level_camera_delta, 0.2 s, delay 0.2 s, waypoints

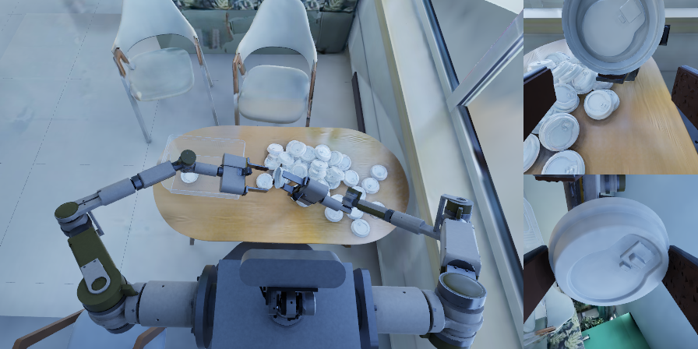R 60 1016 467, -88 -39 29, 39 -92 -5, 76. L -2 1029 470, 93 36 -2, -2 0 -100, 84. Camera 1268, -1 90 43, 100 1 0

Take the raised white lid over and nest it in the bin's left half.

R495492500499502505460 L508490500501500501500
